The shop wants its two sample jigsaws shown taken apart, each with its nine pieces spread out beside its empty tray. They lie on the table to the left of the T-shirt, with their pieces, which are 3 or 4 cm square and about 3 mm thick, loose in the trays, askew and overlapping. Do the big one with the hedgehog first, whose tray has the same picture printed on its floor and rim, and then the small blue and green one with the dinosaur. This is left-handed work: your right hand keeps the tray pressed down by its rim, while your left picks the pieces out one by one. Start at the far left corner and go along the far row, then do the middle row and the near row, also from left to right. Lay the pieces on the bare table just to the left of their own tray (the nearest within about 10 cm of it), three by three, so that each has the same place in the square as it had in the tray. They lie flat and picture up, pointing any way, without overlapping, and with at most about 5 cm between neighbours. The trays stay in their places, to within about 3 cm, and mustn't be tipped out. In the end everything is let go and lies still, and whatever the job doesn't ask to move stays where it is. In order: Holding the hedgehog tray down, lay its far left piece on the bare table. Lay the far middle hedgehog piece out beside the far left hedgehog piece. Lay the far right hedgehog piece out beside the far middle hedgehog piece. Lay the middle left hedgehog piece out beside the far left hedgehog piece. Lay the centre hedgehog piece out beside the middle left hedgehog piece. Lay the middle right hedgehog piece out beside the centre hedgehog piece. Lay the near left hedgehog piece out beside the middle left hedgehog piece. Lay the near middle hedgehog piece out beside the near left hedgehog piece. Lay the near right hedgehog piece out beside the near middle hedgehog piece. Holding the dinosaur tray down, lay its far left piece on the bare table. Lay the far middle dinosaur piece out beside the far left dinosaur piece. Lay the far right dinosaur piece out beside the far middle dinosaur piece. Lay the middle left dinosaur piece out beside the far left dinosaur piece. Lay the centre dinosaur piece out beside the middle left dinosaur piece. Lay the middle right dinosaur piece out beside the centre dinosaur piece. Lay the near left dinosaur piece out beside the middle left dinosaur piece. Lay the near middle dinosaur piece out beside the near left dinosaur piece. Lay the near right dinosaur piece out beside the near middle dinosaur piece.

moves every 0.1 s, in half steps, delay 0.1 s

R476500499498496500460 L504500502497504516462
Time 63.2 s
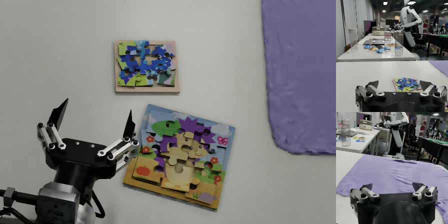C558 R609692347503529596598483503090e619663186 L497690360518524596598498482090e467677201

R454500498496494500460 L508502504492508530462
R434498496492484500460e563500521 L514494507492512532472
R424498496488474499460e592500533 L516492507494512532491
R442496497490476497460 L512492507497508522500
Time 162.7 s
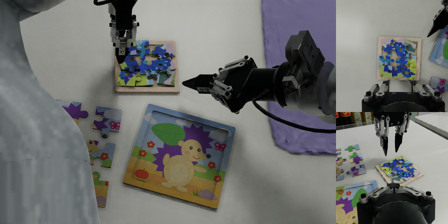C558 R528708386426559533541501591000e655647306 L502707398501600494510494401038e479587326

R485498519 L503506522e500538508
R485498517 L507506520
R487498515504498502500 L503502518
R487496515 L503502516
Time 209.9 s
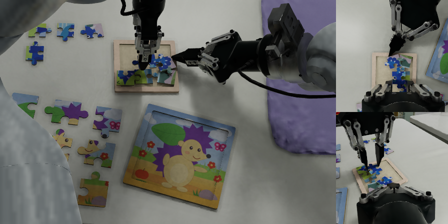C558 R525715403424557531538500592000e643646316 L509710396500600494509494401028e472598326

R504504500 L454496507502502504500
R504504500 L446502507502506504500
R504504500 L423500512504504506500
R504504500 L449498509
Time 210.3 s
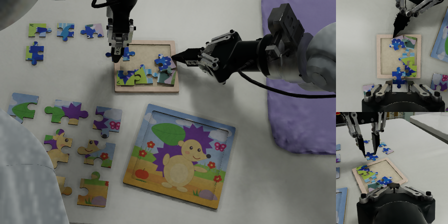C558 R525715403424557531538500592000e643646316 L498709398497600496506496400028e468596324

R504504500 L454502507502502504500
R504504500 L445506509502504504500
R502504500 L433508510504502506500
R502504500 L451506509
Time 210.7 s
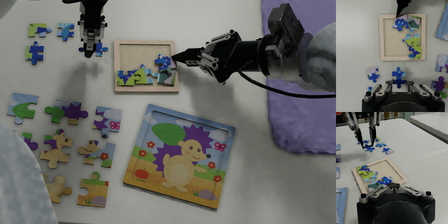C558 R525715403424557531538500592000e643646316 L487709400493600498504498400028e464596323

R504504500 L468510504
R504504500 L472514504500502502500
R504504500 L472518500
R504504500 L480516501
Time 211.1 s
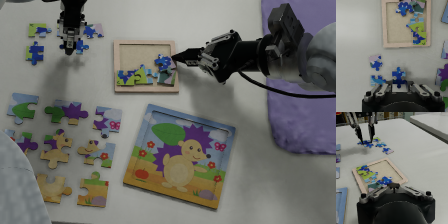C558 R525715403424557531538500592000e643646316 L480711401492600499503499400028e463597322

R502504500 L482512501502500502500
R504504500 L488508501
R504504500 L494510498
R502504500 L496514500
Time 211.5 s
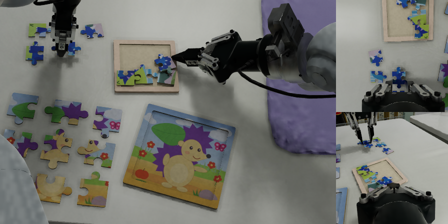C558 R525715403424557531538500592000e643646316 L477712402491600500503500400028e462598322

R504504500 L494518500
R504504500 L496516498
R504504500 L498510498500500500514
R504504500 L500504500498500500509
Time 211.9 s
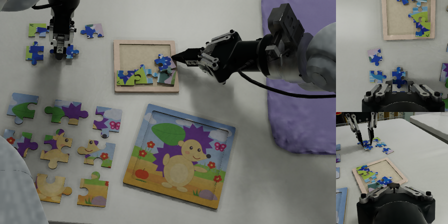C558 R525715403424557531538500592000e643646316 L476715402491600500503500400029e462599322

R504504500 L500504498498500500505
R502504500
R504504500
R504504500
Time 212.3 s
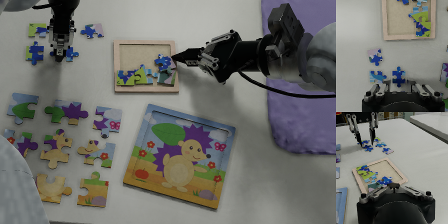C558 R525715403424557531538500592000e643646316 L476715402491600500503500400036e462599322

R502504500
R504504500
R504504500
R502504500
R504504500 L504488500
R504504500 L506478500
R504504500 L528466502500496496500
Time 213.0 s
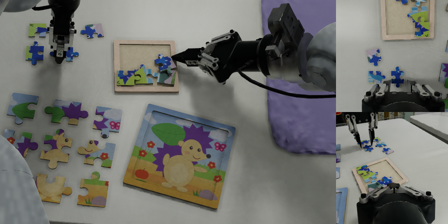C558 R525715403424557531538500592000e643646316 L476715401491600499503499400036e462599322

R504504500 L546464500500490492500
R502504500 L566472500499488490500
R504504500 L576480498499486488500
R504504500 L574488498499488490500
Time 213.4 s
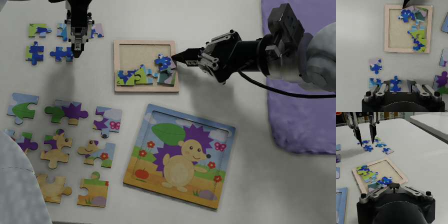C558 R525715403424557531538500592000e643646316 L486709401496600498511498401036e463597322

R504504500 L570494496497488490500
R504504500 L576500494497486488500
R504504500 L572500496497486488500
R504504500 L568502496497488490500
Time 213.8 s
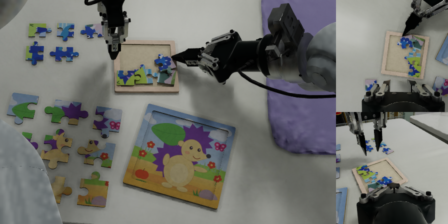C558 R525715403424557531538500592000e643646316 L500708399504600495521495402036e467598324

R502504500 L562502497496488492500
R504504500 L552502499498490492500
R504504500 L542502500498492494500
R504504500 L530502500498494496500
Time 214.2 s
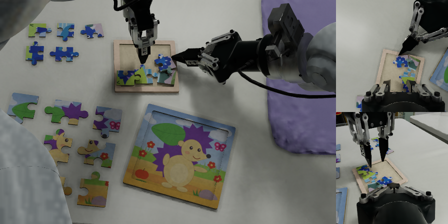C558 R525715403424557531538500592000e643646316 L511709398510599494528491404036e470600325

R504504500 L526504499
R504504500 L520504501500498498500e516492505
R504504500 L520504499e516490505
R504504500 L512504503500498500500
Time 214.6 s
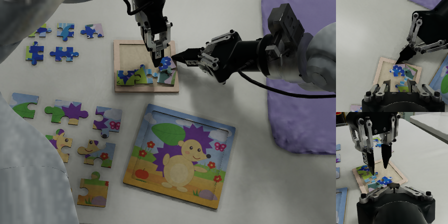C558 R525715403424557531538500592000e643646316 L516710398513599493531489405036e472601326

R504504500 L512502503
R504504500 L514504501
R502504500 L516504499500498498500
R502504500 L512502501
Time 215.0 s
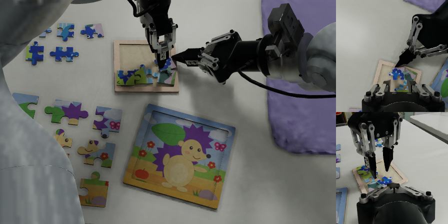C558 R525715403424557531538500592000e643646316 L518711398513599493532489406036e474601327

R504504500 L504500500e508490502
R504504500 Le508488500
R504504500 L496498504
R504504500
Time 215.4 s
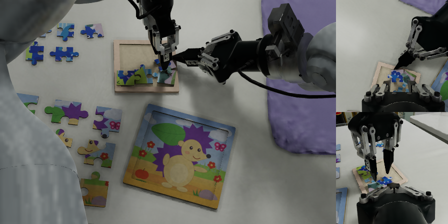C558 R525715403424557531538500592000e643646316 L519712398514599493533489406036e475601327

R504504500
R502504500
R502504500
R504504500
R504504500
